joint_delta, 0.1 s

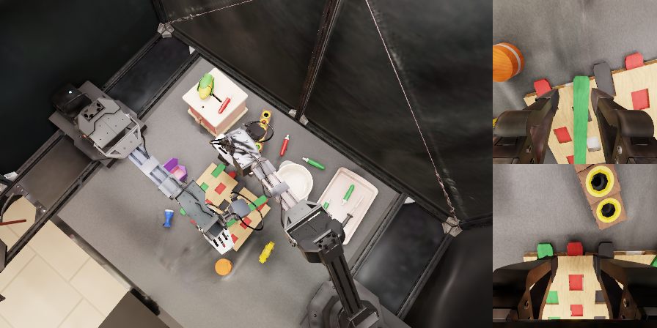R joints -18 43 -30 4 77 73, 149 50 60, -9 1 -100, -4 -100 0, 37. L joints -5 33 -12 1 68 -76, -44 -30 53, 0 -2 -100, 31 95 -2, 36. Camera -63 -174 1107, 22 18 -96, 61 -79 -1

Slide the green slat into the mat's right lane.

R500500500500500500499 L501508516500486500499
